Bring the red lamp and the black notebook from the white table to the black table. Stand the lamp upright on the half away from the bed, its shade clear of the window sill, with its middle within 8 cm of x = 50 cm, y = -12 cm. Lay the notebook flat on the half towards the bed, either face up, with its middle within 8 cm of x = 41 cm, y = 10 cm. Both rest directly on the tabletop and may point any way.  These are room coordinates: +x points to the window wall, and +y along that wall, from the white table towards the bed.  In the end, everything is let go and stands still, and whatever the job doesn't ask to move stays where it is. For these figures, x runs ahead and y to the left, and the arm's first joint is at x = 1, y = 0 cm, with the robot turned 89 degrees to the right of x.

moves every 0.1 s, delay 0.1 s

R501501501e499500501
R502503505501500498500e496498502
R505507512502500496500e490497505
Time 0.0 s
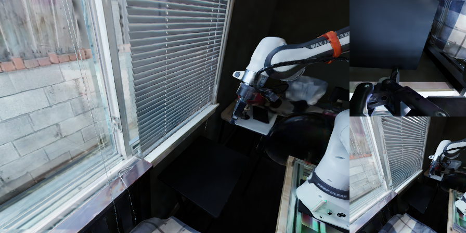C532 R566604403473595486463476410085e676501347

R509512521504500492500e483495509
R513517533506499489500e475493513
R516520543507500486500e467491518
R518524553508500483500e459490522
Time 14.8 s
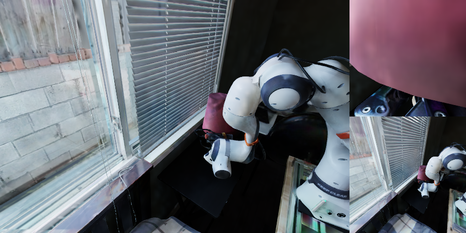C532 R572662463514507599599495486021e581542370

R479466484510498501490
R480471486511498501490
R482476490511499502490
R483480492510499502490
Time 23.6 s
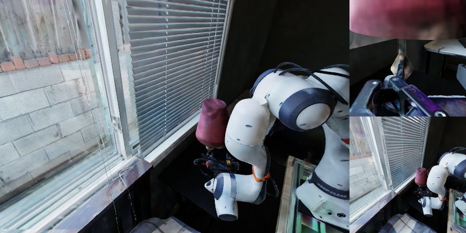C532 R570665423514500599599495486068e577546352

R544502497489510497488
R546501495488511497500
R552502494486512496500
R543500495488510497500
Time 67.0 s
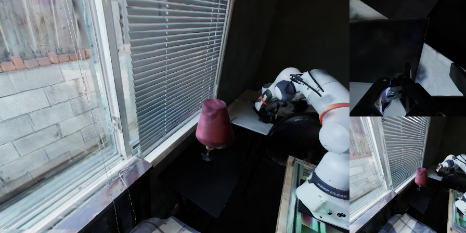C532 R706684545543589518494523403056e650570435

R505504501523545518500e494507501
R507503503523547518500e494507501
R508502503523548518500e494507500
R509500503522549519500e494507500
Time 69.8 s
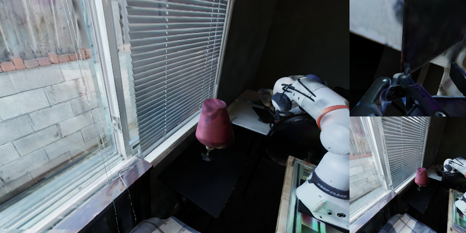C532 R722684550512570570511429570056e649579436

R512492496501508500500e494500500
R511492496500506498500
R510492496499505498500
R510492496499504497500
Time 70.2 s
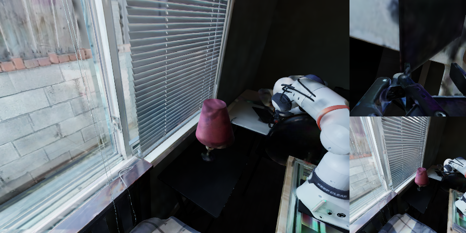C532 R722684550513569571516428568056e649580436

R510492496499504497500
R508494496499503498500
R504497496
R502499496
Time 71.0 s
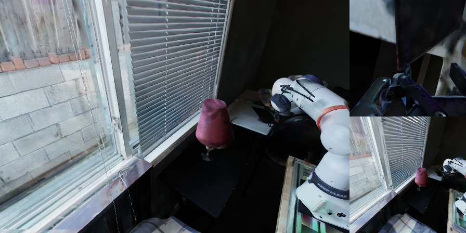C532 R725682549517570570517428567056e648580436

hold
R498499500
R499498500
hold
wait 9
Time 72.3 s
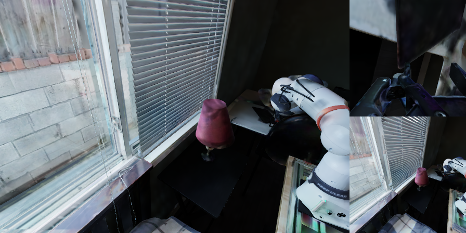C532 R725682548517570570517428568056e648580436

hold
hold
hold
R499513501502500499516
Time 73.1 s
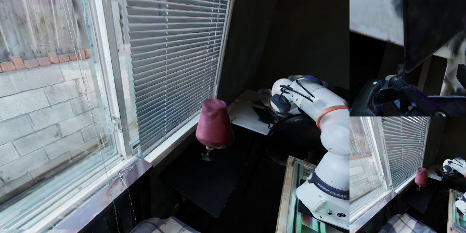C532 R724686547517569570518428567070e648581436

R507528512504500497492e521535497
R508523515504500497500e525533497
R510518516504500497500
R511513514504501497500
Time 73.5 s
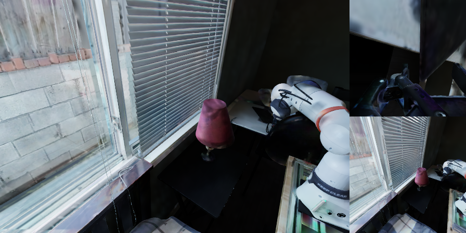C532 R723693548516568572517427566061e650587435

R511513512503501496500
R509514511503501496500
R507516511503501497500
R507517511502502497500e524529494
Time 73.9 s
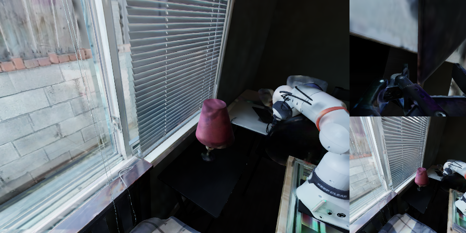C532 R724694551516566573517425564061e653590435

R507516509502502497500e524527494
R507513507502502497500
R508510506502501497500
R508509504501501497500
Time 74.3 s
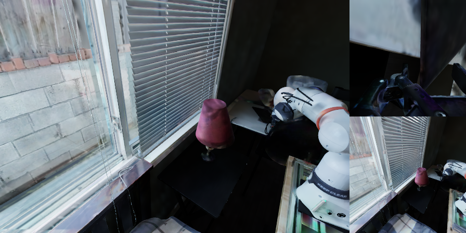C532 R724696552516565574517424563061e657593434

R506509502501501497500
R505510501500501497500
R505510501500501497500
R503508503
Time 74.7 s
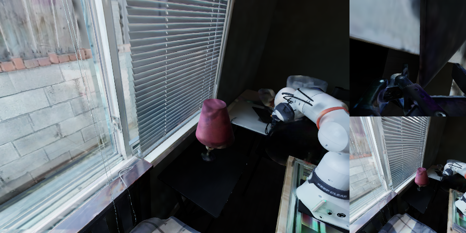C532 R726698551518566573517425563061e658595434

R499503507
R496496511
R495492511
R495491509
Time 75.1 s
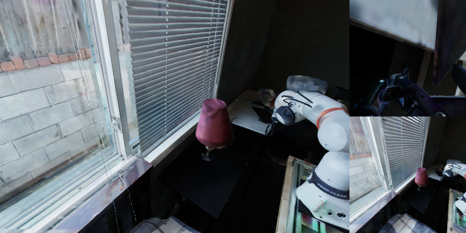C532 R727701551519565573516424563061e660598433

R497494504
R499498500
R501500498
R501500498
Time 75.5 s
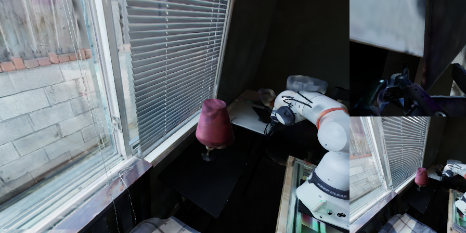C532 R726699554519564574516423562061e660598433

R501500498
R500500498
R499500498
R499500498
R499500498
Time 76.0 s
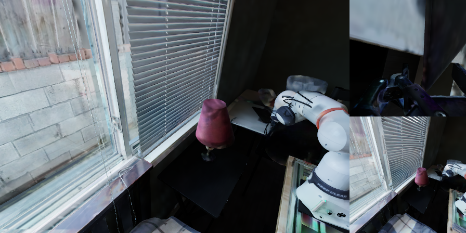C532 R726699554519564574516423562061e660598433

hold
hold
hold
R498499500
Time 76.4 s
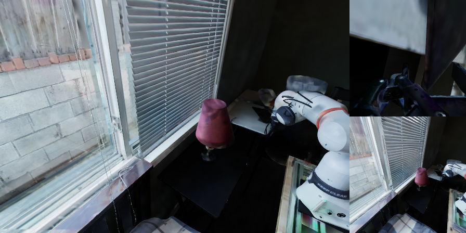C532 R727699553519564574516423562061e660598433

R498499500
R498499500
R498498500
R499498501
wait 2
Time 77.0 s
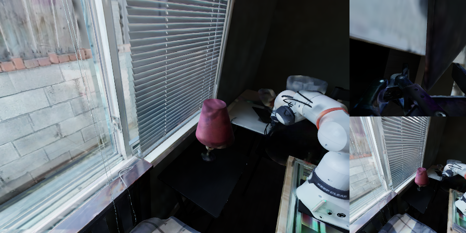C532 R726699553519565574516424562061e659598433

hold
hold
hold
hold
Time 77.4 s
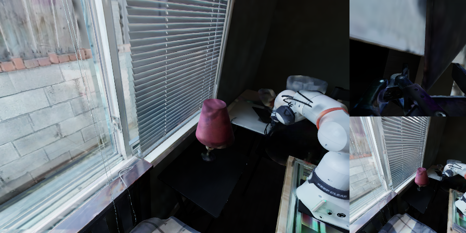C532 R726699553519564574516424562061e659597433

hold
R501499500500500500477
R501498500500500500477
R501498500500500500460
R501497500500500500460
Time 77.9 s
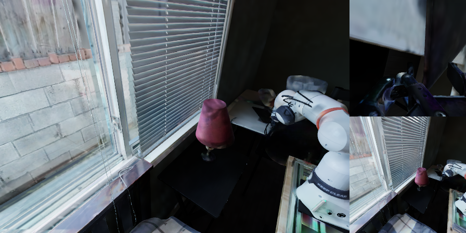C532 R726699553519564574516424562044e659597433

R500497500500500500460
R500497500500500500470
R500498498499499500471e506492501
R499499497499499500472e506492501
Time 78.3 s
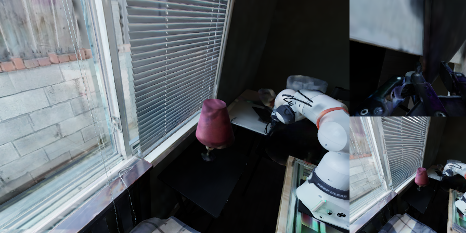C532 R726697554519564575516423562028e659596434

R498487501499499500472
R497474504
R494461507
R492452509499500499474
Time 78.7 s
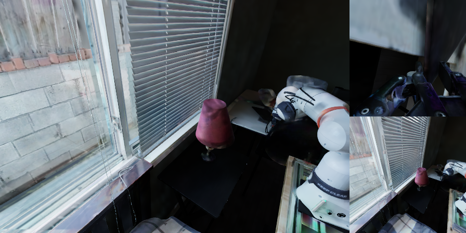C532 R726693555518563575516423562025e660592434

R488442510498501500476
R484436510497501500479
R479432508496501500482
R475429505496500500485
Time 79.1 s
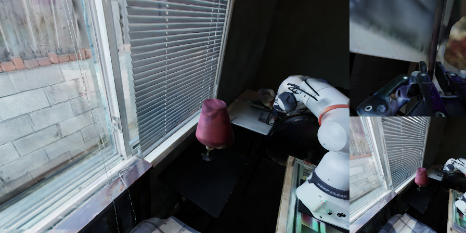C532 R724675561517562576515422561014e658580435

R466433494494496500487
R460437483492492499490
R451447468489487499492
R444452458487483500492
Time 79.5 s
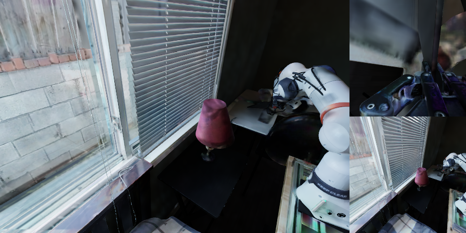C532 R715655563514565575508424565008e652563434

R451461458488485502492
R462469463491489502492
R476476469493492502492
R486482477495495501492
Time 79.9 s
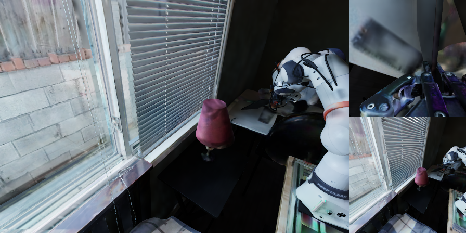C532 R700645554503572569497431572008e645545428

R492484483496496501492
R496484489497497500492
R498484493
R499483495499498500492
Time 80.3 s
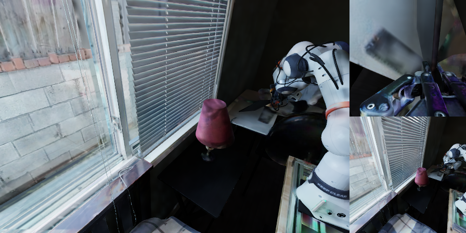C532 R696644548499575566493435575008e644539424

R499483497
R499482497499498499492
R501483499
R503484501
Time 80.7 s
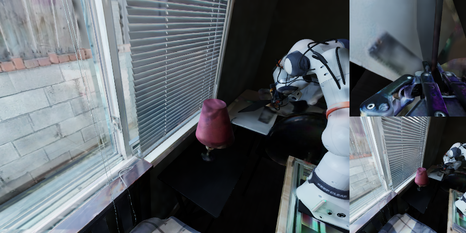C532 R693643546497577564490436576008e643536423

R505486502
R507487503
R508487504
R508487504
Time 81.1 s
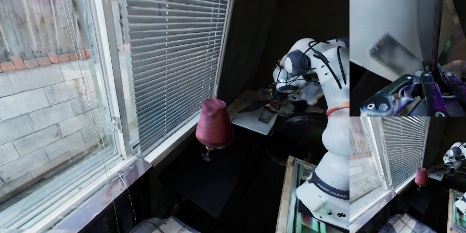C532 R693642545496577564489436576008e643535422

R506488504
R504491504
R501495503
R500499502
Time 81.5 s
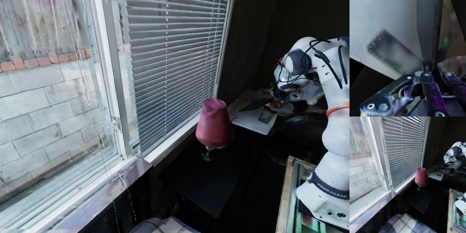C532 R694639546497576564490436576008e643534422

R499502502
R500502502
R501502501
R502502501
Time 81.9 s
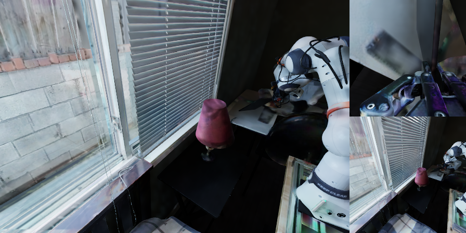C532 R694639546497576564490436576008e643534421

R502502501
R502502501
R502502501
R502502501
R502502501
R502502501
R501501501
R501501502
R501500502
R501499502
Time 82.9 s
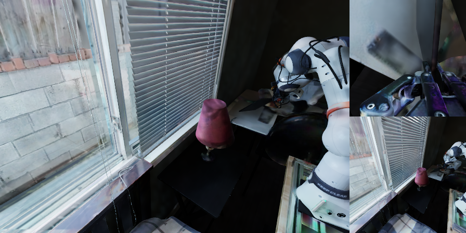C532 R694639546497577564490436576008e643534422

R501499502
R500499502
R500499502
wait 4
R487487485496493499492
R473474471492486499492
R464467461491483499492
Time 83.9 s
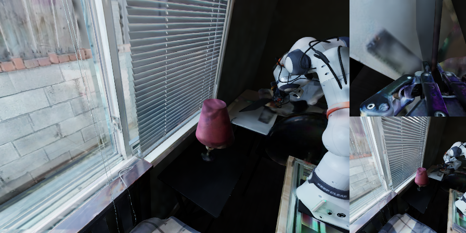C532 R694639546497578563486437577008e643533421

R457463453491483500492
R455465448491484501492
R463475454492488502492
R462482453492488502492
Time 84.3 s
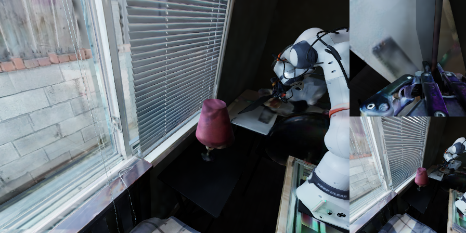C532 R686629540491583556471444578008e640525414

R461486452491487501492
R458487449490486499492
R464489457492489500492
R461490456493489500492
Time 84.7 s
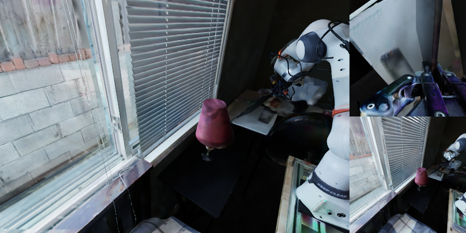C532 R678625531488587548460452578008e639518407

R459492454492488499492
R456494450491487498492
R462494457492490500492
R460494456492489500492
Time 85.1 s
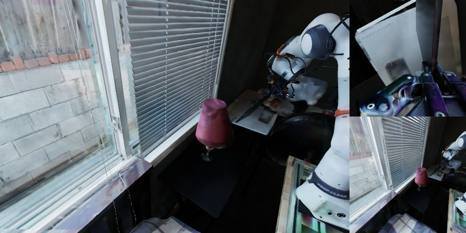C532 R669624523488591540449460576008e637513400

R460495455492488499492
R457495451491487498492
R463496458493489500492
R461495456493489500492
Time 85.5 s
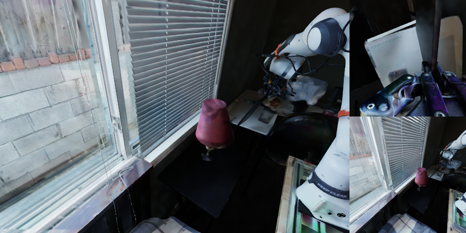C532 R660623516489594532439468573008e637510394

R461495454492488500492
R458495451491486499492
R463496457492489500492
R462496456492489500492
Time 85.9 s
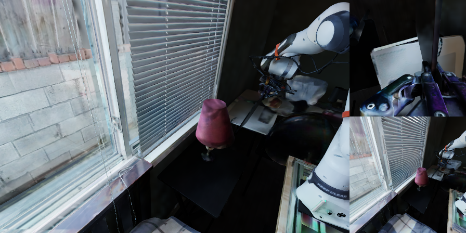C532 R651622508491596525430476567008e638506388

R461496454492488499492
R458496451491486499492
R464497457492489501492
R465496454493488501492
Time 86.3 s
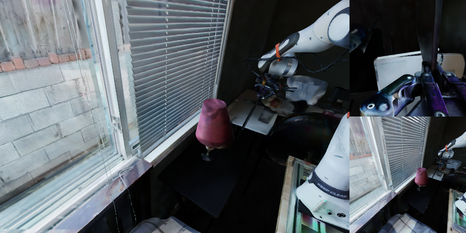C532 R640620498493598516421485560008e641503382

R467495451493486500492
R465494446492484499492
R468494453493487501492
R468493450494486502492
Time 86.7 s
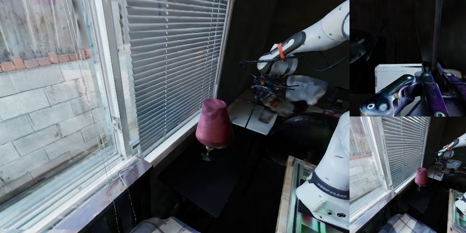C532 R634619491496599511415491552008e646501377

R470492447495485502492
R470492441494483501492
R474493448495486502492
R476491446496486503492
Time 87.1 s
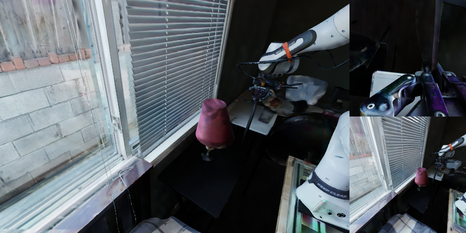C532 R628618481498600506409495540008e652500372

R480490443496484503492
R481489437496482502492
R484491446497485503492
R486490444498485503492
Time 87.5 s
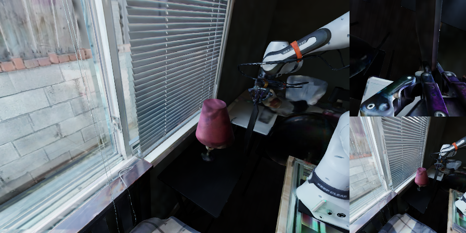C532 R623615470498600503404497528008e660499365

R488490442499483503492
R488490436499481502492
R489492445499484502492
R487494444500483501492
